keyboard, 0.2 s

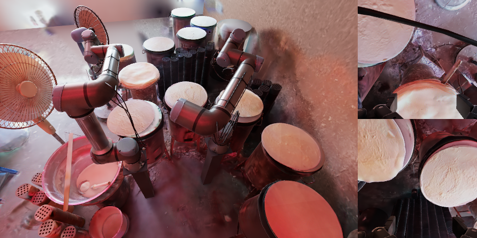R 278 641 1006, -8 87 48, -98 1 -19, 87. L -504 722 1076, 8 95 29, -90 -5 43, 88. Camera 1823, 0 77 64, 100 0 0

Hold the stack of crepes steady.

L> a31 f44 w31 k1 e6 l1
